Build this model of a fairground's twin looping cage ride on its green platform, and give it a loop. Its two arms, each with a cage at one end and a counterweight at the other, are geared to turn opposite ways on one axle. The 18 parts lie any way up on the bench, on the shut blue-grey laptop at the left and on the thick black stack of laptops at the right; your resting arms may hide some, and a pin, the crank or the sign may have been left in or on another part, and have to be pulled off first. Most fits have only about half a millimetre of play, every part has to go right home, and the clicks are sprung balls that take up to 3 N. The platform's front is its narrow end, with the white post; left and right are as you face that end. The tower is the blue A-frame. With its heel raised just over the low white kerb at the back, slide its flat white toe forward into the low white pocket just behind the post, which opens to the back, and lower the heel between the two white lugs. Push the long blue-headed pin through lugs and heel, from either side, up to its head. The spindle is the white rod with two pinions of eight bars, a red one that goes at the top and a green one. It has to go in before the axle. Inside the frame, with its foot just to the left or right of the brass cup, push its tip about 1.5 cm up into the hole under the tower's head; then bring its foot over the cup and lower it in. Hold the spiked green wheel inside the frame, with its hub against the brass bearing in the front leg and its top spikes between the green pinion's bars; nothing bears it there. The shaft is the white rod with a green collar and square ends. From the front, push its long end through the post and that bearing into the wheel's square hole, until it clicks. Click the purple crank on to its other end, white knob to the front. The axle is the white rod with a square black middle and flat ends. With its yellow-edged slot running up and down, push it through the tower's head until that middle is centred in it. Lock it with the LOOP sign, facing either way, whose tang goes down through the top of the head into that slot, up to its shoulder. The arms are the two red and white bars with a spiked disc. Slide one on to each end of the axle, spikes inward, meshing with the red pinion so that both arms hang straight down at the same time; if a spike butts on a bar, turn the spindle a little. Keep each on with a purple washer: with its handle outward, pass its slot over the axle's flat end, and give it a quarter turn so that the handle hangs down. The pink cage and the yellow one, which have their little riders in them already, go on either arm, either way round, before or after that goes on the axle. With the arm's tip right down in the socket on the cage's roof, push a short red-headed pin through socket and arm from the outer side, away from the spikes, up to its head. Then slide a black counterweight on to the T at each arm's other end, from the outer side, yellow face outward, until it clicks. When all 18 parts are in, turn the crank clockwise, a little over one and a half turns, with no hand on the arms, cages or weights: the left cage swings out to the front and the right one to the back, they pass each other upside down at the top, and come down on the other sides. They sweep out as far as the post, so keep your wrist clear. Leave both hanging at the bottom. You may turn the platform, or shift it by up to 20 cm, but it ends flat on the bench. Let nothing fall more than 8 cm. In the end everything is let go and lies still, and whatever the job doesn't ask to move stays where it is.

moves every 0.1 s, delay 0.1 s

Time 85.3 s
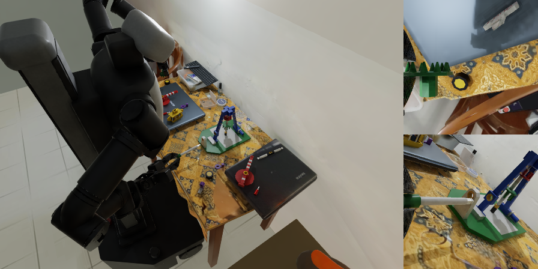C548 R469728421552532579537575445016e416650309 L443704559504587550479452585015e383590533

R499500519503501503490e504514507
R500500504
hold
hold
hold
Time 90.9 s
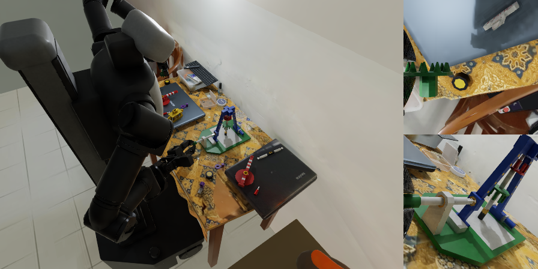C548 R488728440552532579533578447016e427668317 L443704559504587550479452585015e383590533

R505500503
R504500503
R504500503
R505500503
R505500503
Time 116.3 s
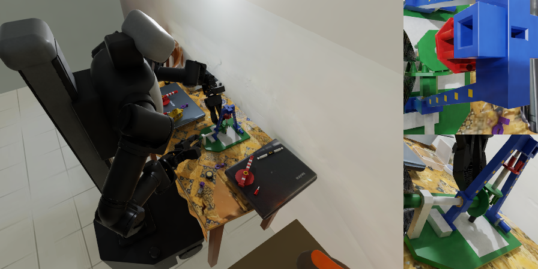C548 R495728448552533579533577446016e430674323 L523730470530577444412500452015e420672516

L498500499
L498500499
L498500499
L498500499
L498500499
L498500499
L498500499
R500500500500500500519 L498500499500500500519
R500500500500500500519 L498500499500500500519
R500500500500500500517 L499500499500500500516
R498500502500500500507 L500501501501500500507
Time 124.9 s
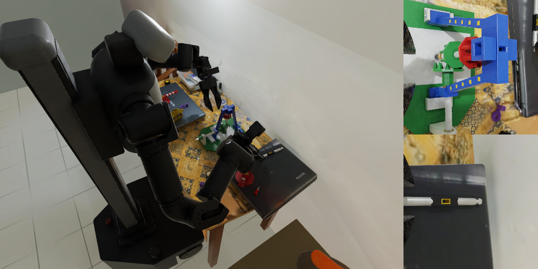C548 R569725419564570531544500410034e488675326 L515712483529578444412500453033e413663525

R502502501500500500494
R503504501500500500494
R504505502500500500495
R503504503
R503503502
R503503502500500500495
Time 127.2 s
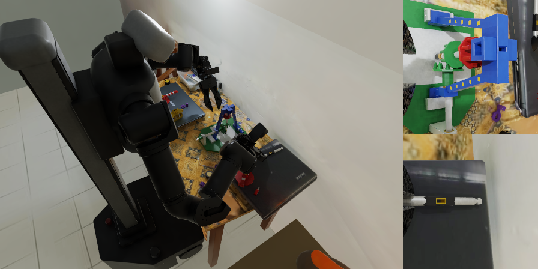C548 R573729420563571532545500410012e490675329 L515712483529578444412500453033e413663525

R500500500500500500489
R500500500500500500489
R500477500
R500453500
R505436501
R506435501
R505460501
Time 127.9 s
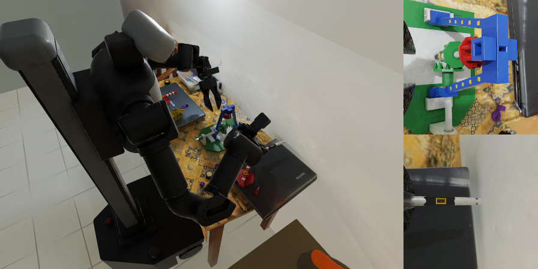C548 R572710420562572531545500411012e494673329 L515712483529578444412500453033e413663525

R505484500
hold
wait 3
L502480504503501498500e501491507
L502439511510505493500e504470520
L497408514515509489500e504452529
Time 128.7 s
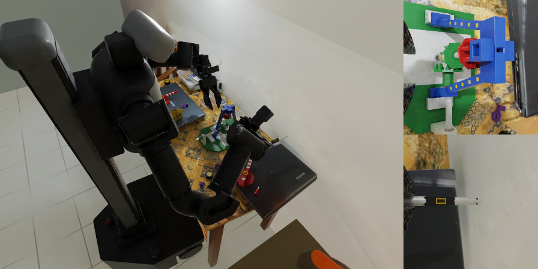C548 R573706420563571532545500410012e496672330 L515703485530580448411504455033e413659528

L493423510514508490500e501457523
L495465504508504495500e499479511
L497494499
L498502498
hold
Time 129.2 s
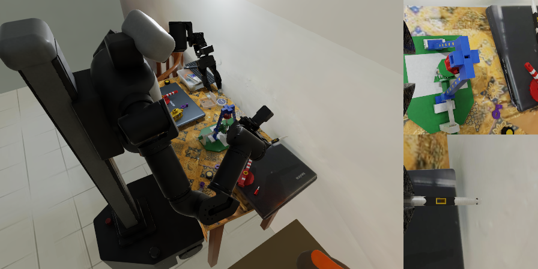C548 R573706420563571532545500410012e496672329 L514683488534583456409518462033e414648534

hold
R500502498e500499498
R502508490500500501490e498494489
R503515479501501503490e496487477
R505521467501501504490e495479467
R506523460501500504490e494471461
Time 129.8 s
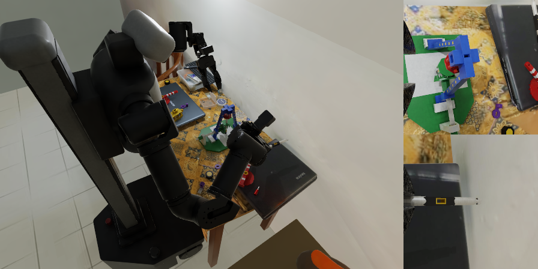C548 R574709416562571533545503411012e495668323 L514683487534583456409517463033e414648534

R507520456501498504490e495463460
R508515456501497503490e496456461
R508508459501495501490e499450466
R505503466500492500490e502446472
R504499473500490500490e506446480
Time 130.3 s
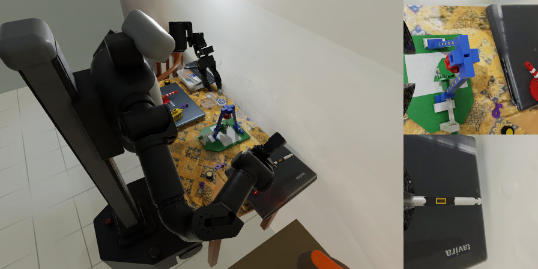C548 R578715396555572542553509415012e494645305 L514683487534583456409517463033e414648534

R501495482500488500490e508449488
R499494489500488499490e510454494
R497494496500489500490e510462499
R495497498499491501490e509472502
R498498499500495500490e505484502
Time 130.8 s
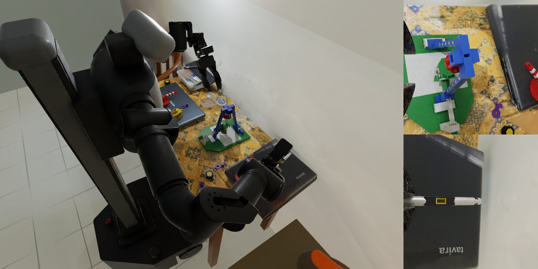C548 R577711392545571554569510428012e498625300 L514683487534583456409517463033e414648534

Re502494501
hold
hold
hold
hold
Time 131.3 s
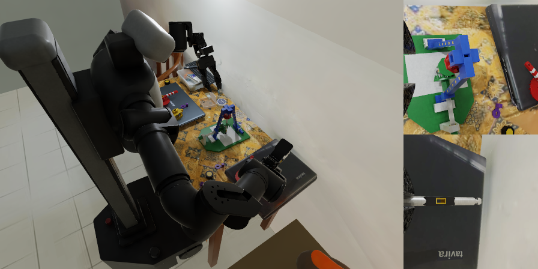C548 R577711392545571555570510430012e500619301 L514683487534583456409517463033e414648534

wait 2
R503497498499499499490e501496501
R511491495499496497490e505485503
R521481493498491493490e511471507
R525474498497485491490e518460515
R520470512496478490490e525455525
R508471532495469491490e531456537
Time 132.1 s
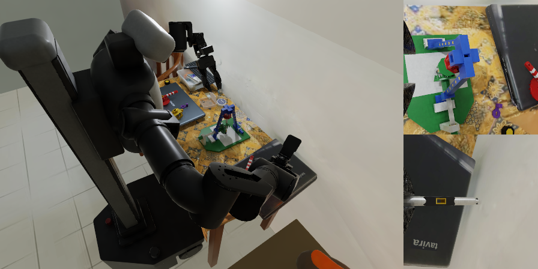C548 R586699394540567563585499447012e506607309 L514683487534583456409517463033e414648534

R487478552494462494490e536462549
R466488567495457497490e538472559
R445500572495454500490e537484564
R432511564495455503490e532496564
R429514553497460505490e525504557
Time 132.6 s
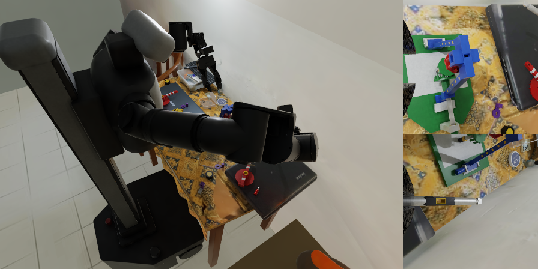C548 R565693426488570570597493523012e522594333 L514683487534583456409517463033e414648534

R441514536498470505490e518508545
R462510520498482504490e510507527
R486505507499493502490e504504511
R498501502
hold
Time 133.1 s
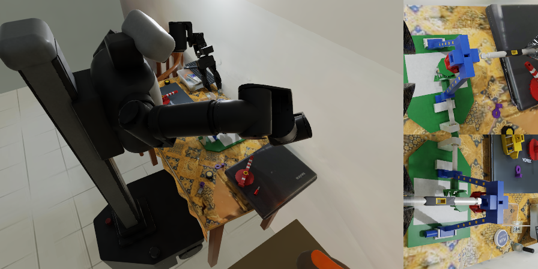C548 R548696436465570562586499550012e528595348 L514683487534583456409517463033e414648534

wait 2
R500500501
R499500502
R498500504499500500490
R498499504
R498497505499500500490
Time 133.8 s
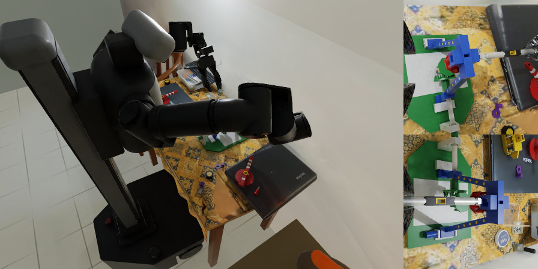C548 R547697437464571561586500550012e528595349 L514683487534583456409517463033e414648534

R498498505
R499498504
R499499504
R499499504
R498499505
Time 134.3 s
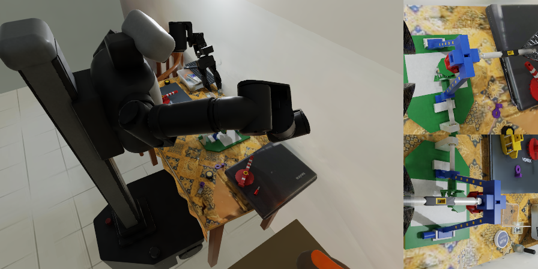C548 R546696439464571561586500550012e528594350 L514683487534583456409517463033e414648534

R498499505
R498499505
R497499505
R497499505
R497499505
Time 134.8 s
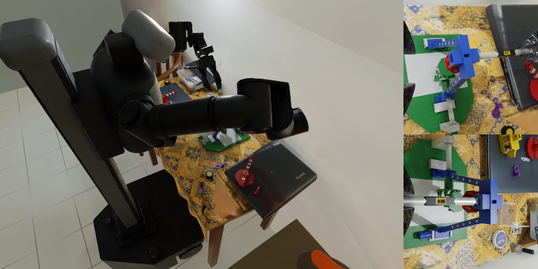C548 R545696441465571561587500550012e528594352 L514683487534583456409517463033e414648534

R497499505
R497499505
R498499504
R498499504
R498499504
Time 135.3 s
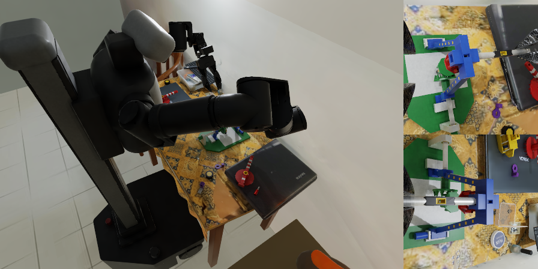C548 R545696442465571561587500550012e528593353 L514683487534583456409517463033e414648534

R497499505
R497499505
R497499505
R497500505
R497500505
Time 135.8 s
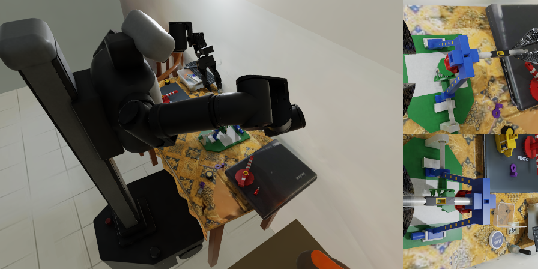C548 R543696444465571561586500550012e528593354 L514683487534583456409517463033e414648534

R497500505
R497499505
R497499505
R497500505
R497500505
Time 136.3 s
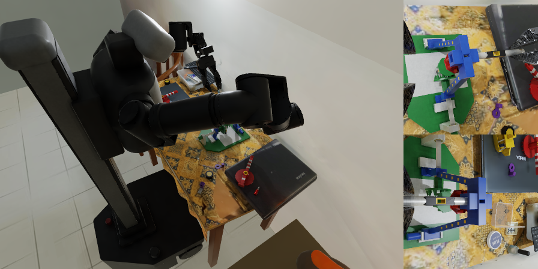C548 R542696446465571561586500550012e529593355 L514683487534583456409517463033e414648534

R497500505
R497499505
R497499505
R497500505
R497500505
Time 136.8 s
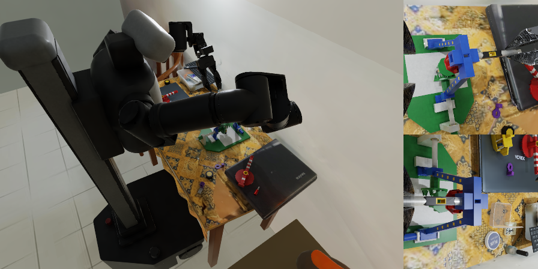C548 R541696448465571561586500550012e529593356 L514683487534583456409517463033e414648534

R496500505
R497499505
R497499505
R497500505
R497500505
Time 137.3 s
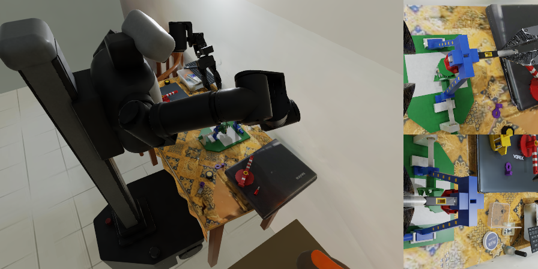C548 R540696450465571561586500550012e529592358 L514683487534583456409517463033e414648534

R497500504
R497500504
R497500504
R497500505
R497500505
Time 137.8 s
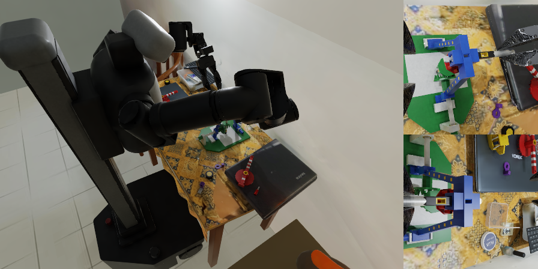C548 R539696452465571561586500550012e529592359 L514683487534583456409517463033e414648534

R497499505
R497499505
R497500505
R497500505
R497500505
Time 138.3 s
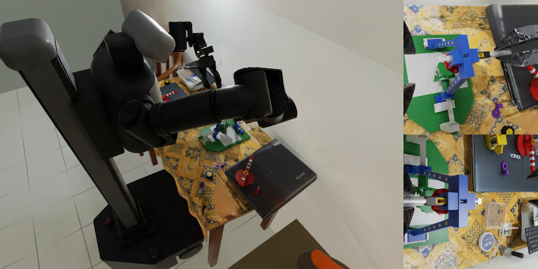C548 R538696454465571561586500550012e529592360 L514683487534583456409517463033e414648534

R497500505
R497500505
R497500505
R497500505
R497500504
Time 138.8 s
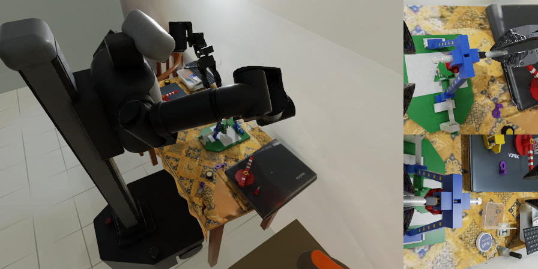C548 R537696456465571561586500550012e529592362 L514683487534583456409517463033e414648534

R497500504
R497500505
R496500505
R497500505
R497500505
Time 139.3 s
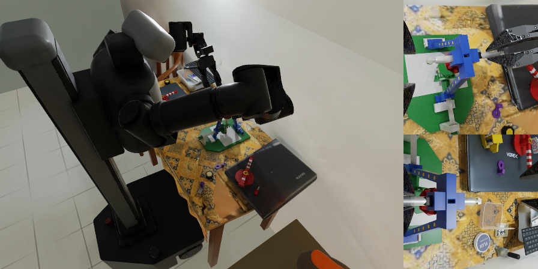C548 R535696458465571561587500550012e529592363 L514683487534583456409517463033e414648534

R497500505
R497500504
R497500504
R497500504
R498500502
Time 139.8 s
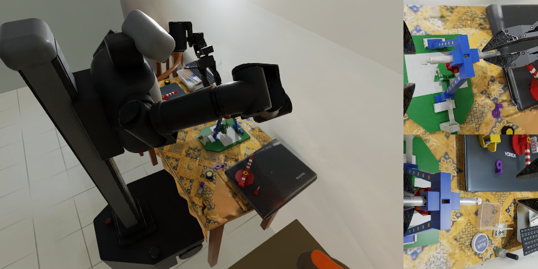C548 R534696460465571561586500550012e529592364 L514683487534583456409517463033e414648534

hold
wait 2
R499500500499500500519
R499500500499500500519
R500499501500500500516
R501498501500500500507
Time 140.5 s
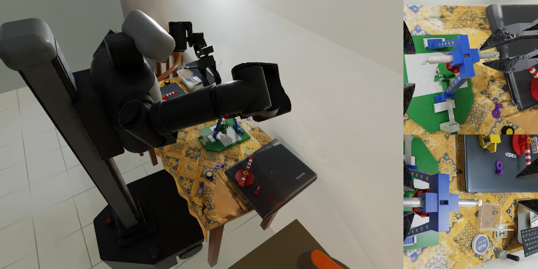C548 R534697460465572560587501550028e529591365 L514683487534583456409517463033e414648534

hold
hold
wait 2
R505477494
R508455487
R513443486
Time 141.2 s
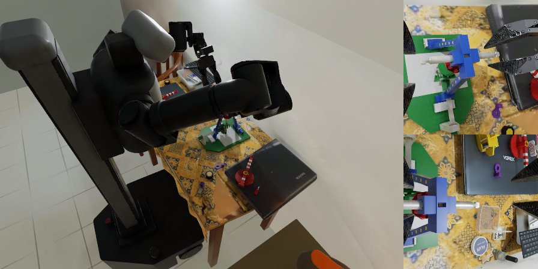C548 R535688458464572560586502551029e527588362 L514683487534583456409517463033e414648534

R511444485502500499500
R507467491
R504489497
R499502499
R499501499
